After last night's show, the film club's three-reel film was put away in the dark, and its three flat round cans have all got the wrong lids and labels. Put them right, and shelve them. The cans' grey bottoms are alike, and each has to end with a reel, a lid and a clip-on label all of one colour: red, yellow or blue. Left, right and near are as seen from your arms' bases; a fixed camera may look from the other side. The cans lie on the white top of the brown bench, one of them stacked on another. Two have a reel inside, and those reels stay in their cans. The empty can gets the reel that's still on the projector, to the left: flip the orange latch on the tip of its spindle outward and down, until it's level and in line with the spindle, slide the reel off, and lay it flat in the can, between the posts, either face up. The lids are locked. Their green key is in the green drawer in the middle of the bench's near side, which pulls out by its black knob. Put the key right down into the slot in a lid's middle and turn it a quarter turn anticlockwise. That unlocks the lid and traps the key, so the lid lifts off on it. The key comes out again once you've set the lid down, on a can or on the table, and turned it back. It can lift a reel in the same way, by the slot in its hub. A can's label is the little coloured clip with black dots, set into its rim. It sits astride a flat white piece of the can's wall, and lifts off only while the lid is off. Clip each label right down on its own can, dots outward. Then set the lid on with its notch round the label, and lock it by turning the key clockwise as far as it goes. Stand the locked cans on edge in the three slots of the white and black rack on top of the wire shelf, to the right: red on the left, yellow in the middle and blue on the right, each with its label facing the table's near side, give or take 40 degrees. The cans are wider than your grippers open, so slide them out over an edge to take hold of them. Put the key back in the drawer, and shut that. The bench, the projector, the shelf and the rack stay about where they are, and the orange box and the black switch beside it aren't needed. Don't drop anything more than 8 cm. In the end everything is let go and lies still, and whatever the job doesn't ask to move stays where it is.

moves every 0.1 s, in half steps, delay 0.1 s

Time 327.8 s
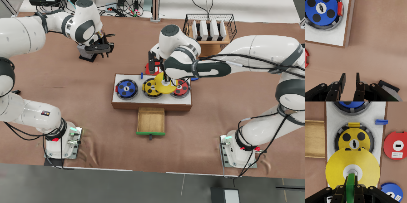C566 R521722384504600500497500600014e612614322 L432723423499600501401500488026e374610325

L505504503
L507502504
L507502504
L504502505
L504502505
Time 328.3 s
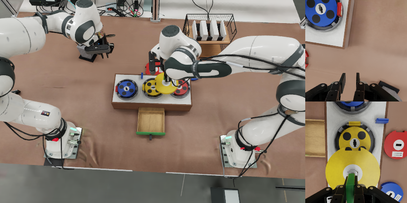C566 R522722384504600500497500600014e613614321 L432723422500600500401500488026e374610325

L504502505
L504502505
L504502505
L504502505
L504502505
L504502505
L505502503
L503502502
L503500502
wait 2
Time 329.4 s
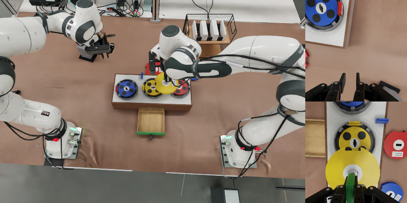C566 R522722384504600500497500600014e613614321 L432724423500600500401500488026e374610326

hold
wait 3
R480506501
R460512502
R431520502
R412526506499498497490
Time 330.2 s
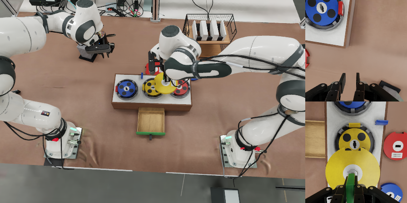C566 R521722383503600501497499600014e612614322 L433723423500600500401500488026e374610326

R403532508
R424530510
R437536511495500497490
R451534513
R455532511
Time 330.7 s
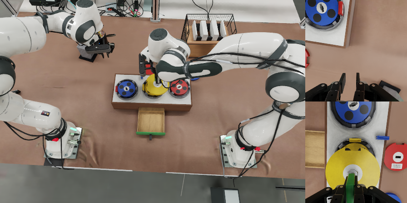C566 R509725383503600502495499600014e607618330 L433723423500600500401500488026e374610326

R461528508
R470528506
R478528507
R483530508
R486526507
